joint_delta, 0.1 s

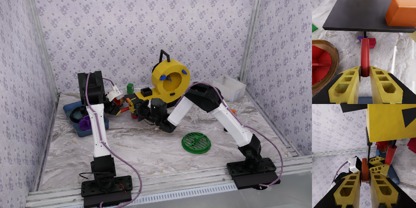R joints 53 137 75 65 15 95, 403 169 128, 78 63 3, -4 10 -99, 14. L joints 4 124 89 -46 42 73, 442 233 61, 18 -65 -73, -95 -31 5, 18. Camera -735 226 941, 80 -13 -58, -16 -99 0

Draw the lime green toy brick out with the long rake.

R496497499499492503486 L535457502425453546482
